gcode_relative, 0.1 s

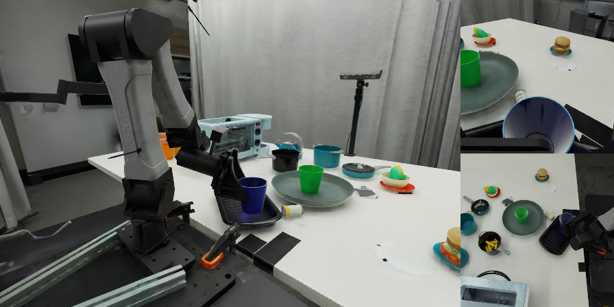R 250 -28 74, 54 -78 -31, -81 -58 5, 65. Camera -155 -383 327, 68 69 -26, 70 -71 -3

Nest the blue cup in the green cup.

G91 G1 X17.1 Y-3.2 Z13.9 A0.0 B-0.3 C0.6 S60.0
